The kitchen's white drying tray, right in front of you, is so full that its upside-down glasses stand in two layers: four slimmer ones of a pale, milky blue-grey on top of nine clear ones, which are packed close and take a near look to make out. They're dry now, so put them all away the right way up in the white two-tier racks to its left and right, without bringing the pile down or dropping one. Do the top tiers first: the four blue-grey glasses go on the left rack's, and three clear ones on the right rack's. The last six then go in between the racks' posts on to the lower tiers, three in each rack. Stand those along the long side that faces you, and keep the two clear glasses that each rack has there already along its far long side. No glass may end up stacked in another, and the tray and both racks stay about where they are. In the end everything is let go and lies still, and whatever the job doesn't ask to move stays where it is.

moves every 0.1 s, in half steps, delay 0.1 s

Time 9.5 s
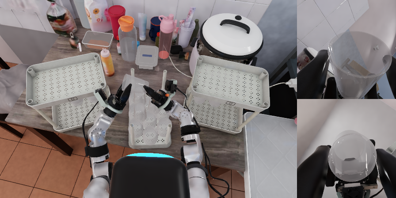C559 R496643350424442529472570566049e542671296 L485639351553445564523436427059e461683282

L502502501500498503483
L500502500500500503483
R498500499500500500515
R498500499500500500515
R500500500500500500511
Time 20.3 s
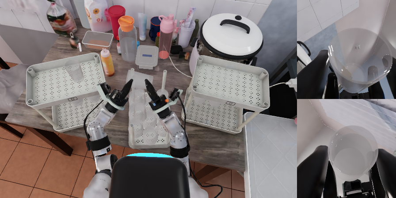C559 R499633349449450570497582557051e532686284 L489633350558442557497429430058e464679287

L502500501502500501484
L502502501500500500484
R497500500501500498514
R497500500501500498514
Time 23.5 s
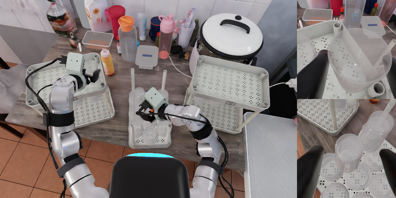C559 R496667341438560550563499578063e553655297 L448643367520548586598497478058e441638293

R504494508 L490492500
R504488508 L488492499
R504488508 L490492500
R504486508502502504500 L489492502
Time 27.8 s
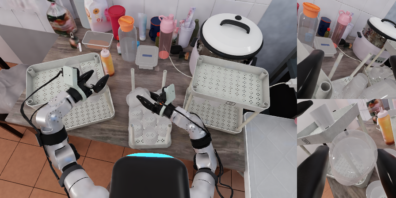C559 R496655349420500561552551568050e554674290 L461635357558508581576460450074e436655288

R518418496503510558490 L546490467517524438500
R515422496500508559490 L538496461511522437500
R515426493498506558490 L530494458507520439500
R510430493497504556490 L524496456503520438500
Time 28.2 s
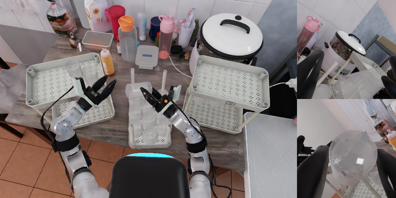C559 R498643350429475566536568564050e549680287 L470637352566479572548439437074e443670286

R509434491497502556490 L523498455501522440500
R504440491497500552490 L522496459502520442500
R499448492497500549490e435514495 L524494466501520447500
R490458490498500538490e437510495 L527488480502516460500
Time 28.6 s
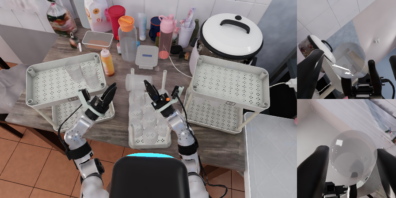C559 R500634350443457570513579560050e540683287 L474637345561454564515427434074e452680283

R486468492499502529490 L530486492501512471500
R489480495502502514490 L521490498500508486500
R490484490505500506490 L515492496501506496500
R488488489506498499490 L513496495
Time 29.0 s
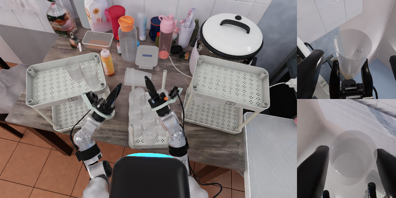C559 R499630350452450572500582557050e532685286 L477636344555444562499425433074e458683282

R488490489506498499490 L511498495
R488490489506496499490 L511498495
R487490488506496499490 L511498495
R488492489506496499490 L508498496
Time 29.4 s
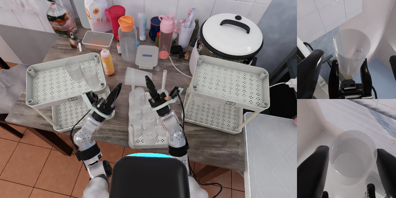C559 R499630350452449572500582557050e532685286 L477635344556444561498425433074e458683282

R491492491 L505500496
R496494495
R500496497
hold
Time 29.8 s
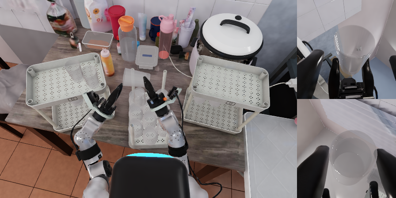C559 R498630349451448570499581559050e532685286 L478635343557444560498426433074e458682282

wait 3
L515490513
L529480525499504502500
L536478533
L537486534
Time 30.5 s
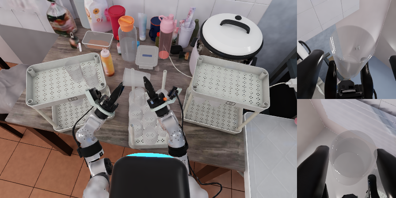C559 R498629349451448570499581559050e532685286 L481632345558443558496427432074e459681284

L526490526
L520494520
L512498514
L510498510
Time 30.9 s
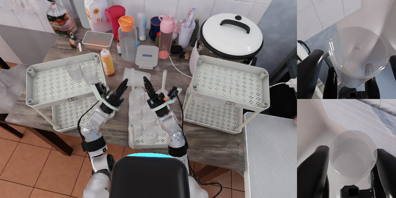C559 R498629349451448570499581559050e532685286 L486630349559444559497426433074e461678287

L505498506500500500467
L505498503500500500467
L502500504500500500481
L502500504500498500484
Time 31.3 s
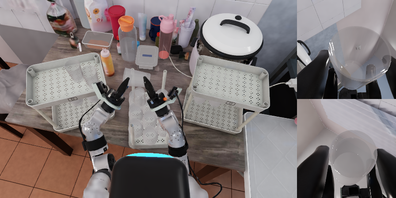C559 R498629349451448570499581559050e532685286 L486630349559444559496426433058e462678288

L502500504499498502484
L502500504499498502484
R500500500500500500515
R500500500498500499515
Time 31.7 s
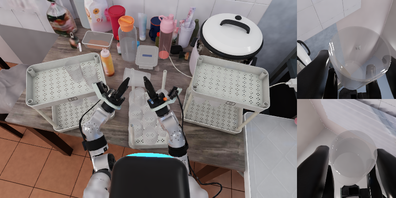C559 R498629349452448570500581559051e532685286 L486630349559444559496426433058e462678288

R500500500498500499511
L500496497
R499504502 L500496497
R499504502 L500496497
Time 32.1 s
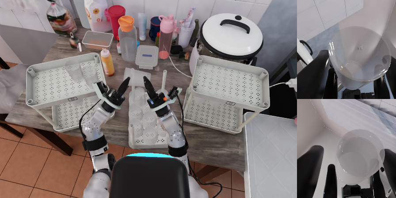C559 R498629349451448570500581559063e532685285 L487630350559445560498425434058e461678288

L500496497
R510512490 L474494501
R522520476 L448492504
R528524468 L427490512496492509490
R528522468501500498500 L421490517490482517490
R520520480501500488500 L419486521485472528490
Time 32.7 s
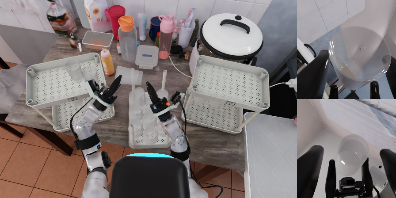C559 R501632345451449571501581559063e534688282 L478629351559449563504425434058e456675289

R513518489498500479500 L418484525484468533490
R500522503496500468500e521492508 L415482526483464537490
R493526513495502462500e518486516 L411486528480460538490
R487530522495504455500 L408488525480456538490
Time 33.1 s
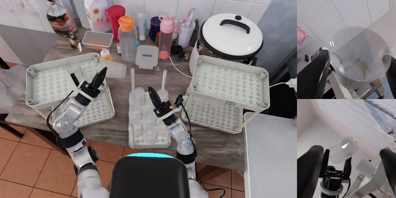C559 R502635343444457571513580559063e539688282 L464625356554467578533424445058e446667291

R485538531494506449500 L407492524479454539490
R481540533494504447500 L407496520477454540490
R480542532491504447500 L406498514475452539490
R482546532490504446500 L402504506472450536490
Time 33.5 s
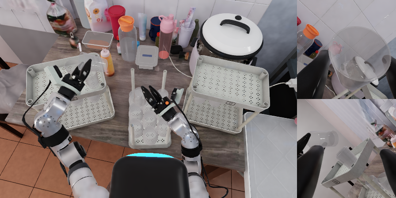C559 R498640347435477572538573558063e543682287 L448622359536488592564431466058e439656290

R484548533490504446500 L401508501470448535490
R491550533490504446500 L401514494468450531490
R493552530488506447500 L402518486466450530490
R500552524488506447500 L402526482462450529490
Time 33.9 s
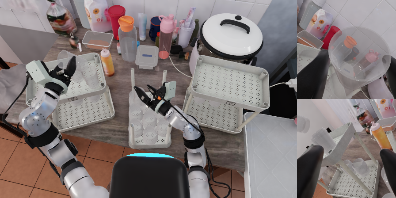C559 R495647352432503573561558554063e546674293 L433622359508509599583444498058e435647289

R502550521488506447500 L404530480460450528490
R508546520488506447500 L405538479457450526490
R510544517490506449500 L403544475455450525490
R511542515491506447500 L405552474454450526490
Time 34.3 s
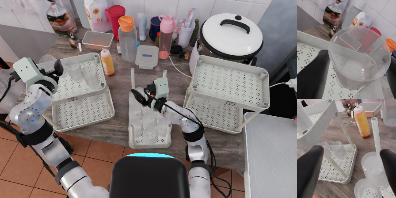C559 R493655355438528574578537551063e546666297 L419625356478529593587463532058e434639288

R511542515491508447500 L407556473454450526490
R512540518493508451500 L418560474459454523490
R509544519493506455500 L425560474465458522490
R508542520494506467500 L445558480476468517490
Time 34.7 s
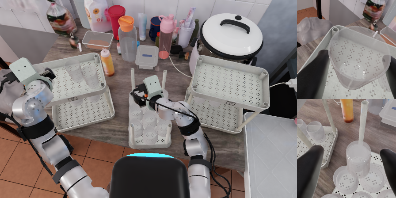C559 R494662357452548573587511549063e543659300 L406634352451545575579487560058e436636288

R505538521496506475500 L462558485481476513490
R506522516497506488500 L475536490490484507490
R506506512 L484508491498490503490
R505496506 L487496493502494501490
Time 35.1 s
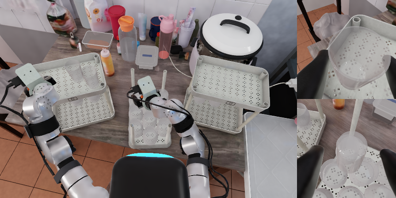C559 R494668359462557573588499547063e540656300 L401643351440549564573499569058e436639289

R504492505 L490498493
R502490504 L490498493
R502490504 L490498493
R503492502 L490500493
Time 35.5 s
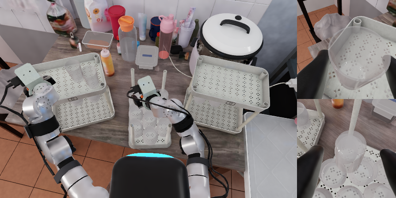C559 R494668359462557573588499547063e540656301 L401642351440548564572499569058e436639289

R502496501 L493500495
L495500497
L497500498
hold
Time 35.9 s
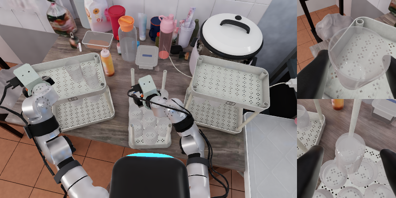C559 R494668359462557573589500546063e540656301 L400642350439548563571499570058e436639289

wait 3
R496520509 L504508498
R490538520 L511518495
R490550527 L514524498500500500490
R492552529 L519524504
